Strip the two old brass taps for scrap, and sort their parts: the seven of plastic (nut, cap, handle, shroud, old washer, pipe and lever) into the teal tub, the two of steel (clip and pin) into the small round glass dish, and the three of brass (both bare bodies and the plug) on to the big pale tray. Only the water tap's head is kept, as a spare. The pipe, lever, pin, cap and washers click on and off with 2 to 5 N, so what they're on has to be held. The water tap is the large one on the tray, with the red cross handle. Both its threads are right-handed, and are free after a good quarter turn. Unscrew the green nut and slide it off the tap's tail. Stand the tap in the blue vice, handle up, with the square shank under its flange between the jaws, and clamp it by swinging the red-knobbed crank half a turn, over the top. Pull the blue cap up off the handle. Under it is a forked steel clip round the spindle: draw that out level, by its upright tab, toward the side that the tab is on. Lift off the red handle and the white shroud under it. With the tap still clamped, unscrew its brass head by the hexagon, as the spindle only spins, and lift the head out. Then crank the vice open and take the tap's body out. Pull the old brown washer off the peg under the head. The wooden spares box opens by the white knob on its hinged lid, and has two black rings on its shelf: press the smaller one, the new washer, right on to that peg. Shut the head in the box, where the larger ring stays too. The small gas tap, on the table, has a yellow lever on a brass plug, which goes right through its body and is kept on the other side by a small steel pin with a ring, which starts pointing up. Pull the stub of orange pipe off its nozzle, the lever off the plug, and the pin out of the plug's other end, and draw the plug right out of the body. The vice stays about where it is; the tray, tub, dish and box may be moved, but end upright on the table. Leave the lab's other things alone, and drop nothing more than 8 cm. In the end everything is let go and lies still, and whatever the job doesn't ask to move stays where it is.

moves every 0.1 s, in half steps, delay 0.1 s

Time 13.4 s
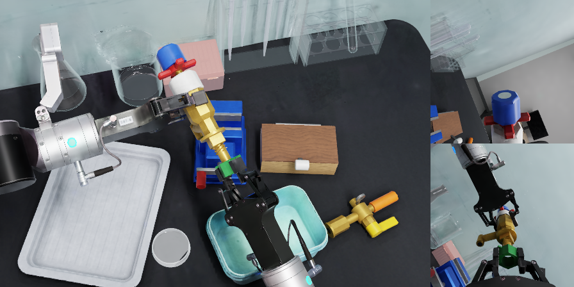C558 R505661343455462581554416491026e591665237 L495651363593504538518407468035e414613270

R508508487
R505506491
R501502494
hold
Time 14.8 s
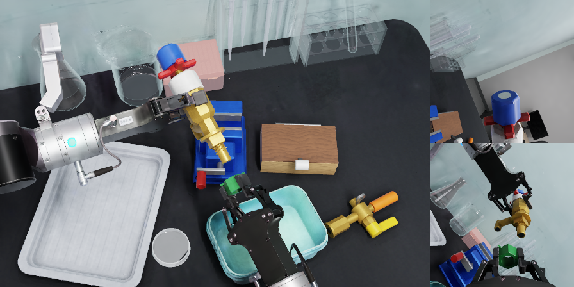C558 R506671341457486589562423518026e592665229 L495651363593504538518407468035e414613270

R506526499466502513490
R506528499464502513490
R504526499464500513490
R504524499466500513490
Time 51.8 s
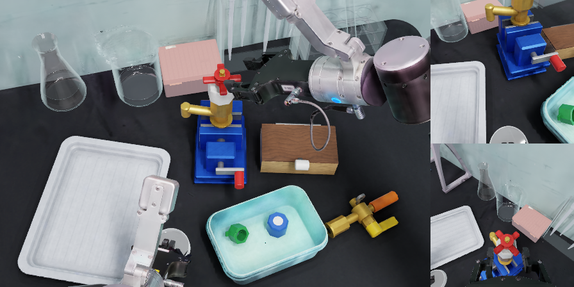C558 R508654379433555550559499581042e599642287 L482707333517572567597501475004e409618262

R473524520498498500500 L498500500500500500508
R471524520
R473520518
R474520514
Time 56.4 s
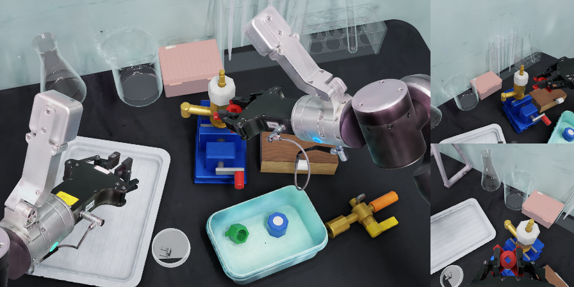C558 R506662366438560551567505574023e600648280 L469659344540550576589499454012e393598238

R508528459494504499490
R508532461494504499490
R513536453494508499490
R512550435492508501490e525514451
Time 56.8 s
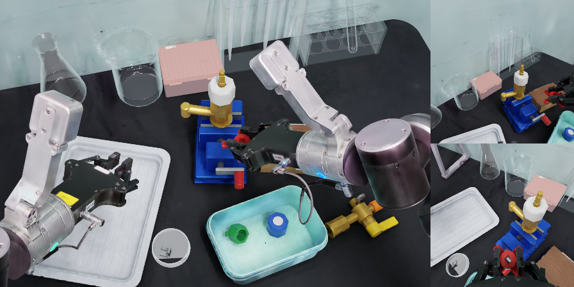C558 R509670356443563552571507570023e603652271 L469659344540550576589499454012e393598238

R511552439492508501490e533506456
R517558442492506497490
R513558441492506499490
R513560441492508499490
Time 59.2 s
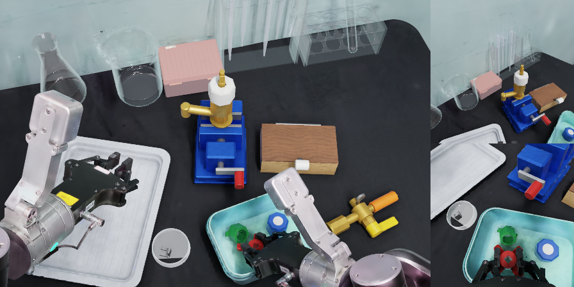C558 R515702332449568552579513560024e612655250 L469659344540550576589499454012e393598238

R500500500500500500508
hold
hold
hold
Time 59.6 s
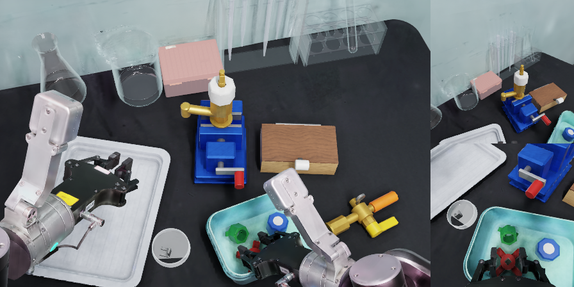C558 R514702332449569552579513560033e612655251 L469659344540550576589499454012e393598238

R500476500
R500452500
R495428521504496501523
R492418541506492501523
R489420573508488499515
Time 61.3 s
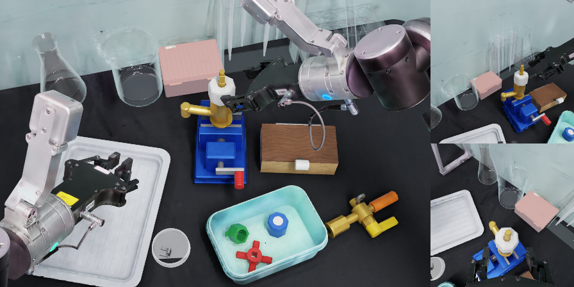C558 R509662378437566542556500583055e604629294 L469659344540550576589499454012e393598238

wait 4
R491510507
R480522513
R474528514
R473526516500498500500
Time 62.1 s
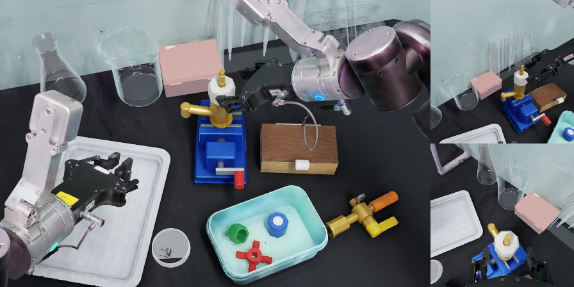C558 R505666381438566542556500583055e601630295 L469659344540550576589499454012e393598238

R476522515
R480522513
R487512506500500500470
R495504503500500498470
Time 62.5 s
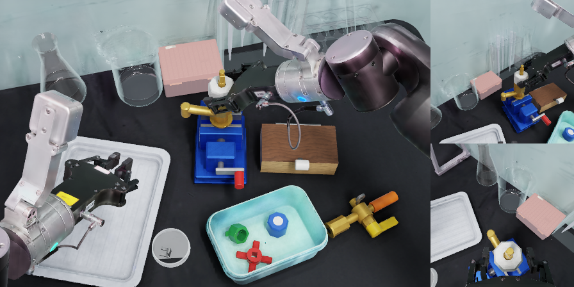C558 R502670383437566542555500583046e597630297 L469659344540550576589499454012e393598238

R500498502500500498480
R500500500500500500488
R500500500500500500488
R500500500500500500488
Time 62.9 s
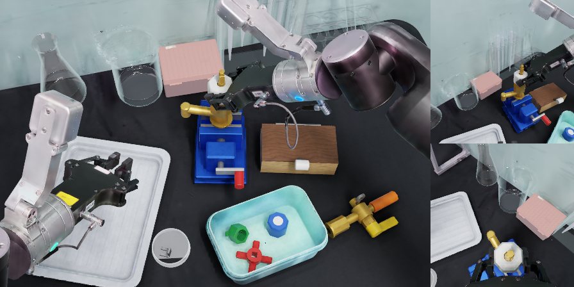C558 R501669383438566542555500583038e596630297 L469659344540550576589499454012e393598238

R500486500
R500470500
R500444502
R500430502
R500426502
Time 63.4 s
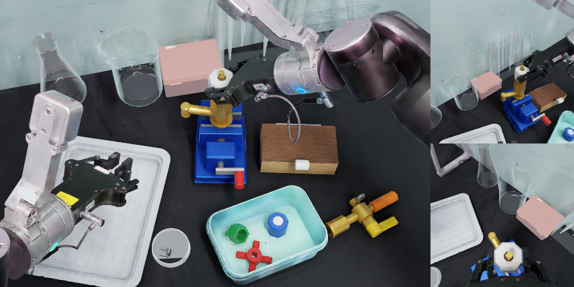C558 R502662383438567541555500583038e596628298 L469659344540550576589499454012e393598238

R500430502
R499458504
R497480504
R500498500
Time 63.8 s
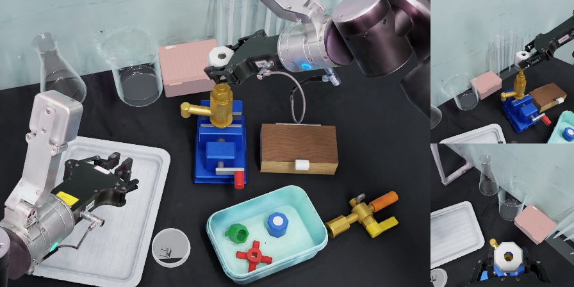C558 R502653383438566542555500583038e597625300 L469659344540550576589499454012e393598239

hold
hold
R510480485500504500490 L516502516500500502529
R519462470498506500490 L534502533498498502529
R526484457498510500490 L548500543496498501520
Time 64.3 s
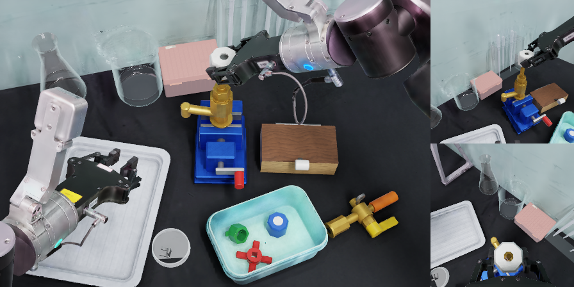C558 R503650380439567543557500582038e599626298 L471659347539552576589499455037e394599243

R534520450498512498490 L552500548493500503500
R535544440494512497490e538534459 L551498552495500503500
R520528462496508497490e531506478 L532496533
R523530469499508496490 L532498531498500502500
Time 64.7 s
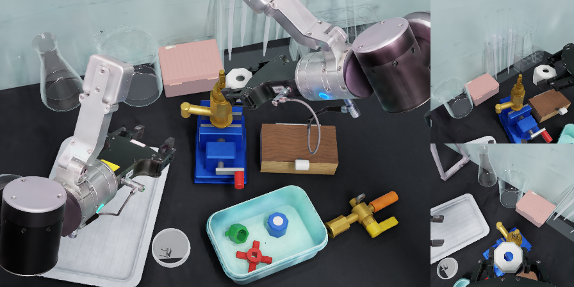C558 R509654371444569546564501577038e604632292 L480660355538555575589499455040e400600256

R526540461498510498490 L537502540495498503500
R532554450494510497490 L549496550495498503500
R522540463496506497490e534500477 L534496533
R521536465498508500490e539490480 L534496533498500502500e531512535
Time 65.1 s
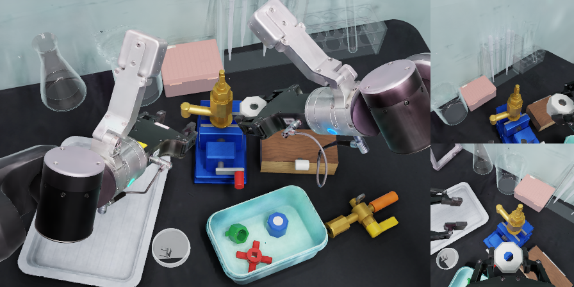C558 R513662363447570548568502573038e609636286 L488661362536558573590499457040e407601265

R534542463499510496490 L536502542495498503500e540514542
R534554448495510495490 L550502548494498501500
R522538463496508497490 L534500531
R521536465496508497490e530492478 L525498524498498502500
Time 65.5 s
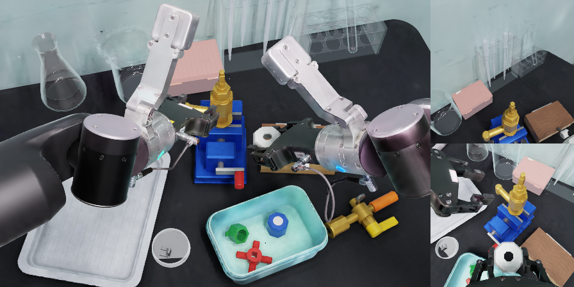C558 R519670356452572550573501568038e615636280 L495661370534562571591499458040e414603273

R526540459498510498490e536486475 L521498525
R534552450497510495490 L528496528498500502500
R522538461496506497490 L517498519
R522540461496508497490 L509496509
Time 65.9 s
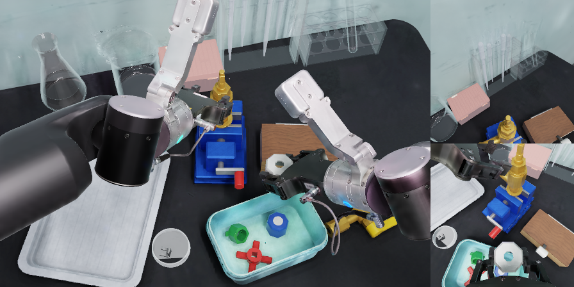C558 R523676350456573552578501563038e620635275 L499662374533563570591499459040e419603277

R528542458496512497490 L501496504
R532554446494510497490
R522538463496506497490
R517538470497506495490
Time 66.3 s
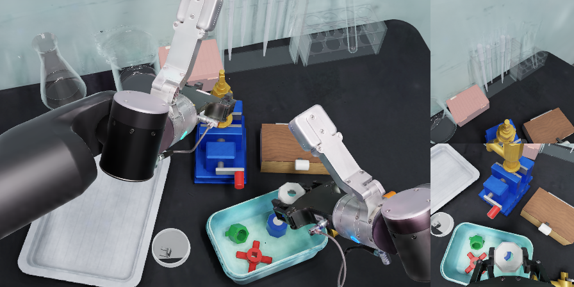C558 R529685341461575554582502557038e624636269 L499662374533563570591499459040e420603277

R514538476498506498490
R512540473
R511534479498502500490
R508528487
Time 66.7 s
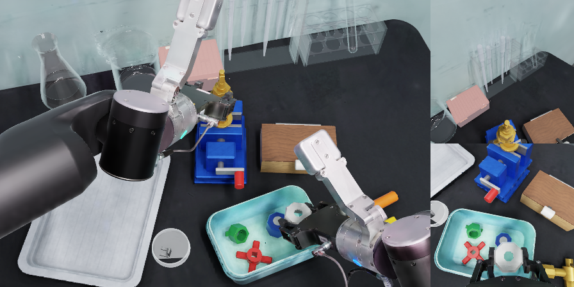C558 R531691338463575555584501555038e625637266 L499661375533563570591499459040e420603277

R503526492
R503522496
R501518496
R501516496
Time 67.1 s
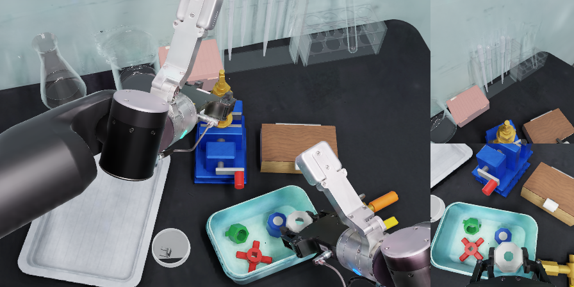C558 R531695337464575555584501554038e626637265 L499661375533563570591499459040e420603277

R500518498
R500518498
R500512498
R500506498
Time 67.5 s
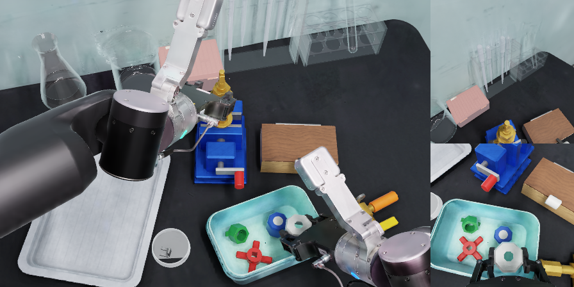C558 R531698337464576554584501554038e625638264 L499661375533563570591499459040e420603277

hold
hold
hold
R500500498498502500514 L504512511
R500500500498502500511 L511522522
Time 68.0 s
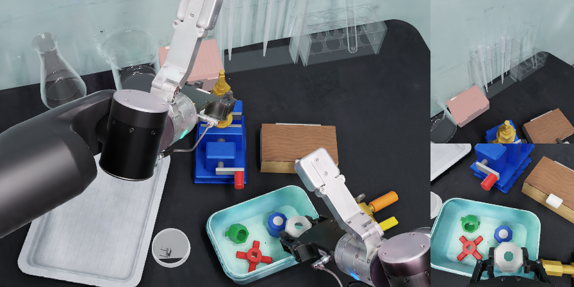C558 R531698336464576554584502554040e625638264 L500661376533563570591499458040e421603278

R500498502500500500508 L514530526498498502500
L514532526
L513528524
L509528524
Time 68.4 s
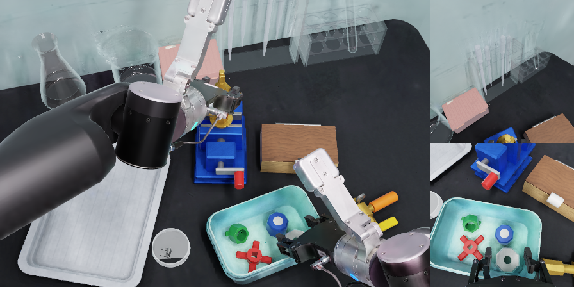C558 R531698336464576554584502554048e625638264 L502666380532564570591499459040e426605281

L504518513500500502470
L502510502500500502470
L498504500500500500479
L498504498500500500487
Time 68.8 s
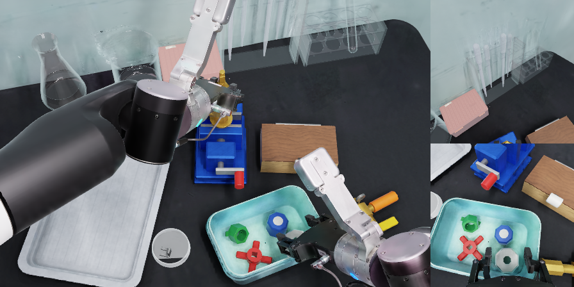C558 R531698336464576554584502554048e625638264 L503668383532564570591499459024e429606282

L498504498500500500487
L498504498500500500487
R500478500 L498504498500492500490
R500454500 L498504500500484500490
R498442512506508501488 L498504500500474500490
R500446524510518501488 L498504498500468500490
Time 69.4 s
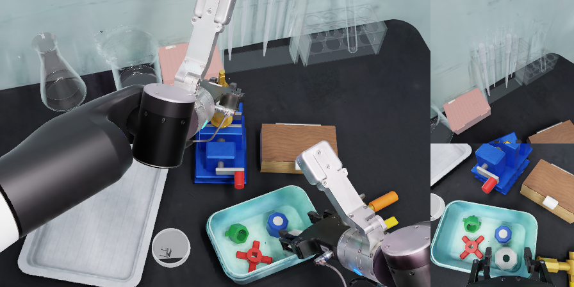C558 R533691338466576556586500551045e625638265 L503668383524564573595499469024e431608283

R498472528512526504492 L498504498498466500490
R497494532511530506500 L498502498498464500490
R500512530509530505500 L498502500498464500490
R501516533512530504500 L500504500500464500490
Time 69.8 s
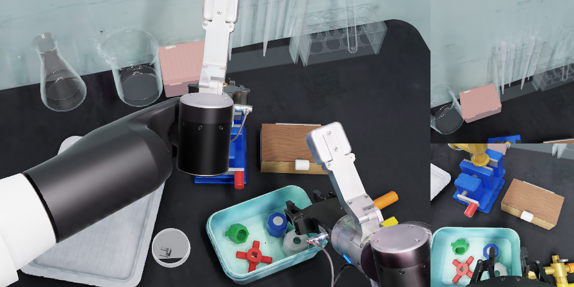C558 R534687344476570567594498535037e620643265 L502668383507564577600499492024e437611285

R502516531510530503500 L500504500500464500490e553528508
R498516526508528503500 L500504498498468500490e551524508
R496510516506518503500 L500504498498480500490
R494510511506514503500e467528489 L500504498498482500490
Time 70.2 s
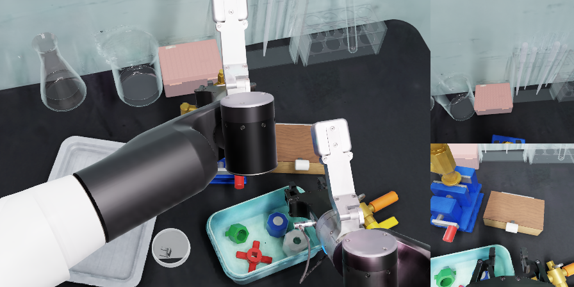C558 R535690352491564576599498513037e612650264 L502668383488564576599500516024e447615287

R500508514506516503500e466528487 L500504498498482498490
R498510512504514503500 L500504498500484500490
R498506512504512503500 L500504498500486500490
R497504508502508502500 L500504498498490500490
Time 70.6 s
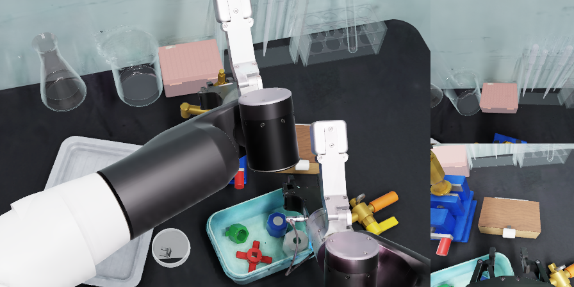C558 R536691354497561579600499504037e607654263 L501668383480563575597499526024e452616288

R497504508502508500500e474520486 L500504498498490500490e519488507
R501502510504510501500e468524483 L500504498498488500490e521484507
R499508508504512503500 L500502498500488500490
R497506504502508502500 L500502498500492500490
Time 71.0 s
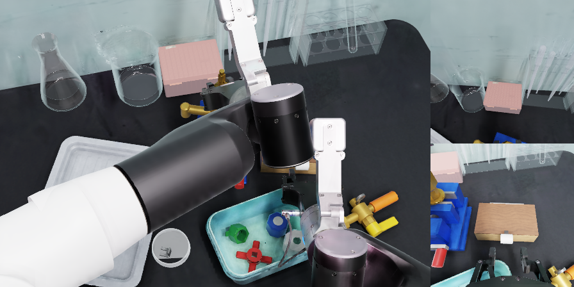C558 R536691357504558581600499496037e602657262 L501668383474564573594499535024e456614289

R496504499
R496502499e493506491
Re495506491
R496504497
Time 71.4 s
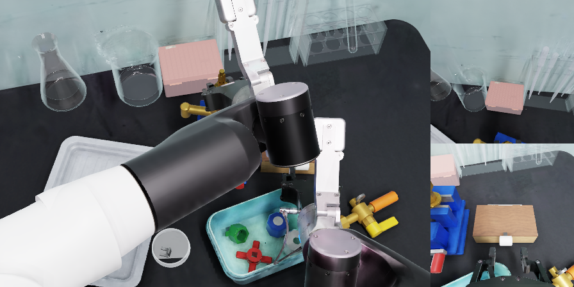C558 R536691357504558581600500495037e600658261 L501668383473564572593499536024e457614289

hold
hold
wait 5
R502508512 L500502500498500500518
R502518527 L500502500498500500518
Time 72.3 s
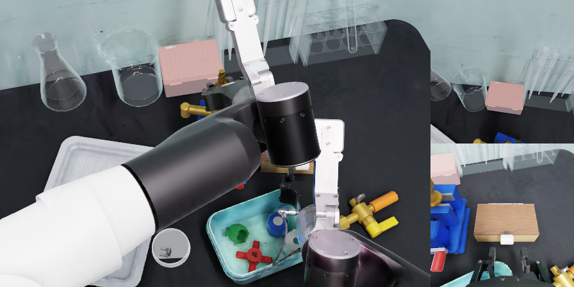C558 R536692358504559581600500495037e599659261 L501668383473564572593499536026e457614289

R503520535 L500500502500500500514
R503520535e481506503
R502518531e482508499
R502520525 Le499482506
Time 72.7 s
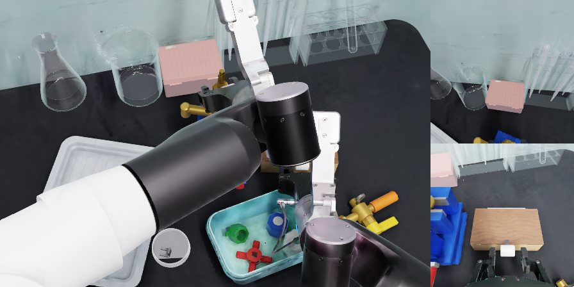C558 R536697364504558581600500495037e597659262 L501668383473564572593499536040e458614289

R502510514500500500472 Le499482506
R501500508502500500472 L497492504
R499496504502500500482
R500498502500500500489
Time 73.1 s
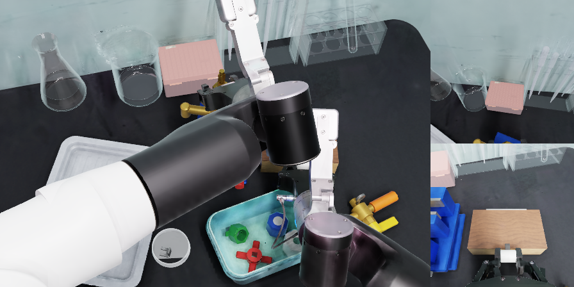C558 R536698366504558581600500495021e596659263 L501668383473564572593499536040e458612289

R500498502500500500488
R500498502500500500489
R501478508 L502498500502510500500
R502458514 L502500498502518500500
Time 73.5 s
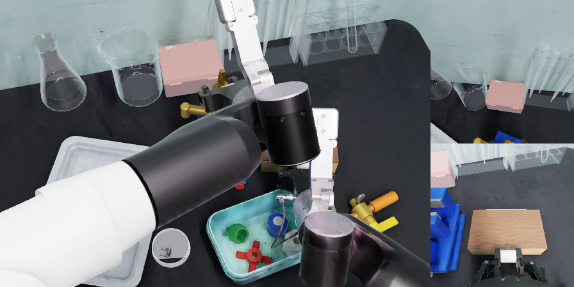C558 R536698366504559581600500495021e595659264 L502668383475564573594499533040e455612289

R500444524 L496502497502526500500
R502444531e484500514 L496500499502532500500
R502448539e477500517 L492500499502534502500
R502452543 L494500499500534502500
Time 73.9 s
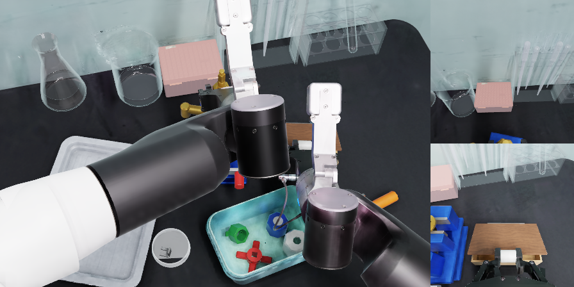C558 R536689371504559581600499496021e594658266 L503668382490563577599498515040e447611288

R503460549 L494500499500534502500
R504466553 L494498501500534502500
R504474557 L492500501500534502500
R504480557e473488530 L492498501500534502500
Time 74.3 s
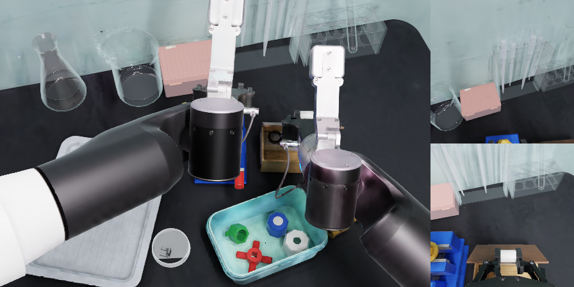C558 R537681382504558581600500496021e590656273 L504668382512563577599499485040e436607286

R503488535e480496515 L490500501500520502500
R502496531 L492498501502516502500
R503496537 L500500498500522500500
R503498537 L494500501500520500500
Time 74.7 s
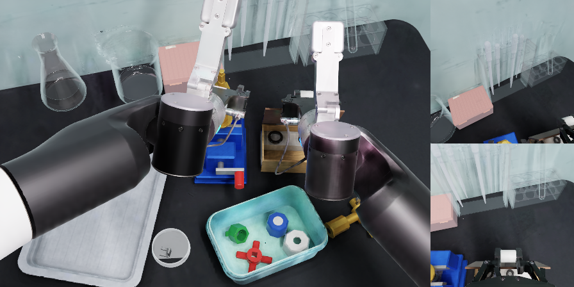C558 R537679388504559581600500495021e587655276 L504668382523563574596499471040e432605284

R501498520 L492500503500510502500
R502500516 L492502503500508502500
R499502518 L496500501500512500500
R499502518 L492500503500510502500
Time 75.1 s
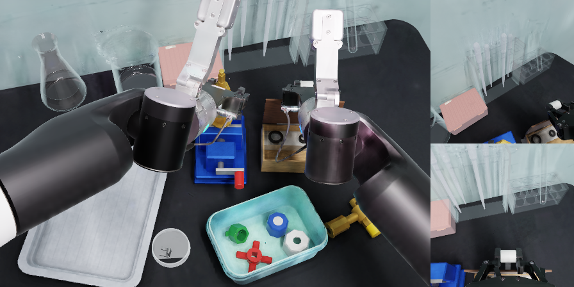C558 R538680394504559581600500495021e586653280 L504668382532563571592499460040e429603283

R500502516 L492500503500508502500
R500502516 L496500501500510500500
R500502516 L493502503500510500500
R499500510 L492502503
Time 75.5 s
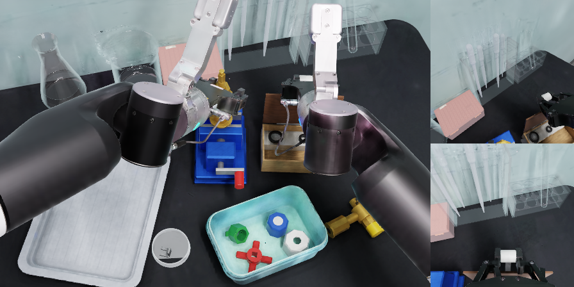C558 R538681397504559581600500495021e585652281 L504668382537563568588499453040e428602283

R499498504 L493500503502516502500
L496500501502530502500
L490500503500526502500
L489500504500518502500
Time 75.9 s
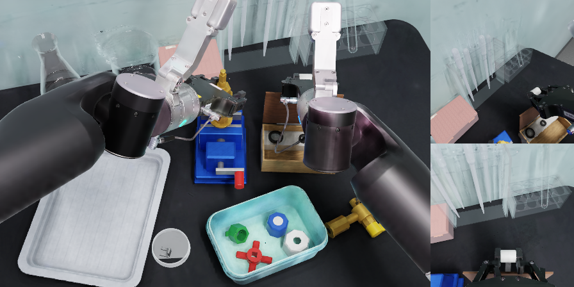C558 R538681397504559581600500495021e584652282 L505668381546563562580500441040e427600282

L493500505500510502470
L493500505500502500470
L500500502500500500479e498508498
L500500500500500500487
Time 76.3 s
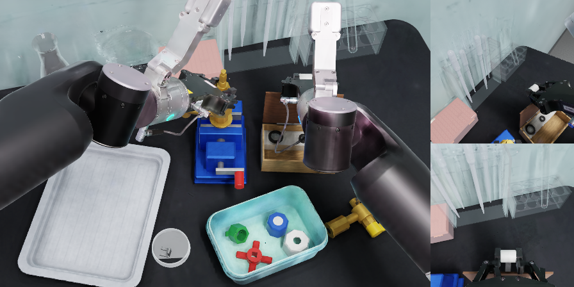C558 R538681397504559581600500495021e584652282 L503668382549564559577501436024e427599282

L500500498500500498487
L500500500500500500487
L500500500500492500490
L500500500500484500490
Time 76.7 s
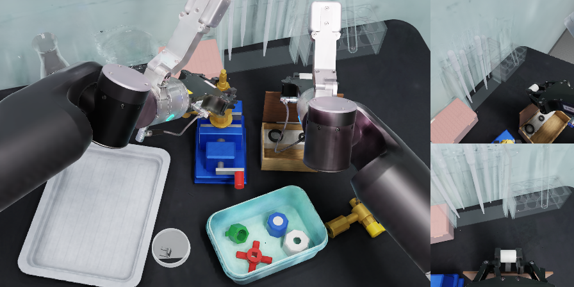C558 R538681397504559581600500495021e584651282 L503668382549563560577500437024e427600282

L500500500500474500490
L500500500500468498490
L500500500500466500490
L500500498500466500490
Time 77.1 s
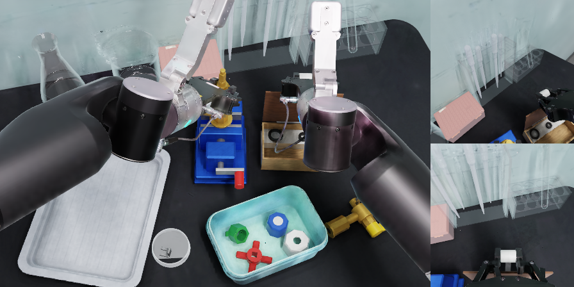C558 R538680397504559581600500495022e584651282 L503668382534563569590500456024e428603283

L500500498500466500490
L500500500500464498490
L500500500500464498490
L500500500500466500490
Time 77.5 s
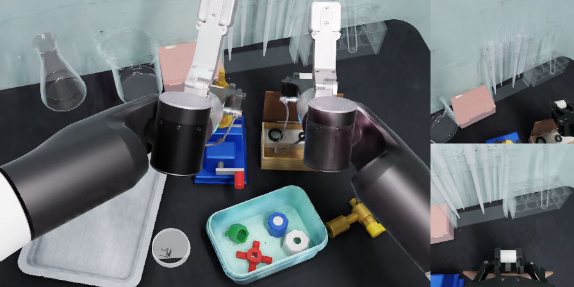C558 R538680397504559581600500495022e584651282 L502668382515563576598499481024e433608284

L500500500500466500490e539534508
L500500500500464500490e545534509
L500502500500464498490
L500502500500464498490
